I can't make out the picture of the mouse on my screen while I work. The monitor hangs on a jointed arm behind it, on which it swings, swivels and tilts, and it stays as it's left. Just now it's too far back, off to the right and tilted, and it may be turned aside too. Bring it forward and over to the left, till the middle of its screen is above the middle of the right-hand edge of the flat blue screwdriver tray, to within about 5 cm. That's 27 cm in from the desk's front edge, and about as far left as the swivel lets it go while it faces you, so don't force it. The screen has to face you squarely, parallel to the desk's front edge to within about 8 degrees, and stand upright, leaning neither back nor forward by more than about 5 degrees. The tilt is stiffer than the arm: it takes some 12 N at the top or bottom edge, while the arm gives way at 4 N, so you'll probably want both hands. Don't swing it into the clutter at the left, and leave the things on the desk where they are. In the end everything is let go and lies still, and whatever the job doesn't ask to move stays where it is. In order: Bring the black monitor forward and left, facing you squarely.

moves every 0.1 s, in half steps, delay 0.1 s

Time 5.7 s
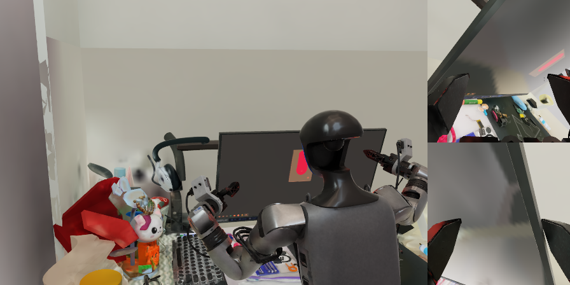C511 R630564552439476576570529565082e632590485 L510585514545483588568442454082e513614457

R398498431493440505500 L478500427500496498500e482510452
R500500500500500500500 L500500500500500500500
R500500500500500500500 L500500500500500500500
R513504519 L500506502
R510506514 L496508489
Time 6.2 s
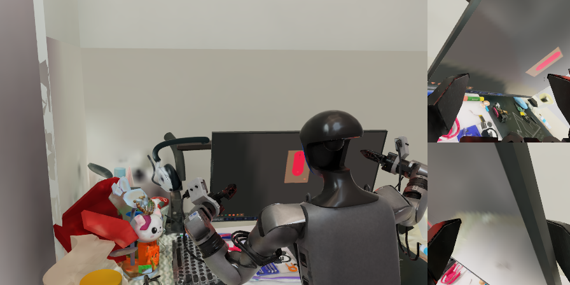C511 R626563548431476569564527572082e633589485 L507585509542484589570443456082e511615453

R508506512e502494502 L501504494
R507506505 L501504496e505500507
R507506505 L501504496e505500507
R508506503 L496508499
R508506503 L498506500
